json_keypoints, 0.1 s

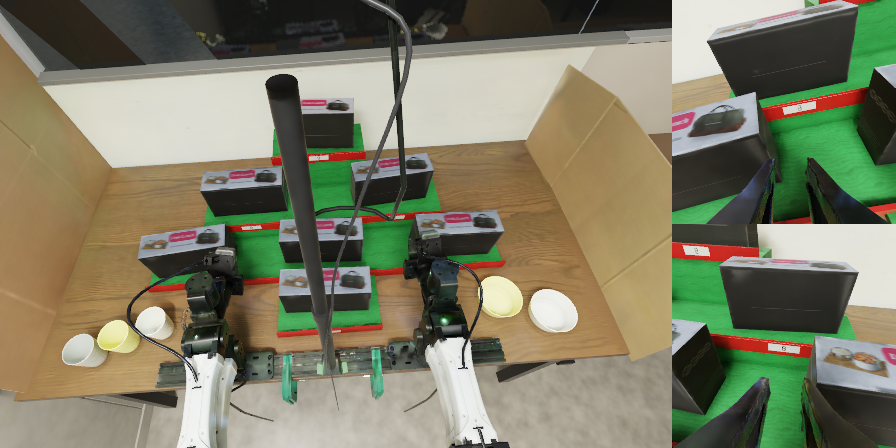R 249 -239 185, 97 8 -24, 10 -99 3, 22. L 243 251 167, 95 -3 -33, -9 -98 -16, 22. Camera -188 -26 972, 54 -1 -84, -6 -100 -3
{"right": {"points": [133.0, -249.3, 214.0, 247.0, -218.2, 184.5, 251.0, -260.2, 185.9]}, "left": {"points": [129.7, 254.3, 206.4, 241.3, 230.0, 164.0, 244.9, 271.6, 170.8]}}

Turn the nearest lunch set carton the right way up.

{"right": {"points": [135.4, -249.0, 238.9, 243.8, -210.7, 203.0, 249.6, -229.6, 206.2]}, "left": {"points": [131.5, 253.2, 233.4, 238.0, 221.7, 186.9, 243.8, 240.1, 192.2]}}
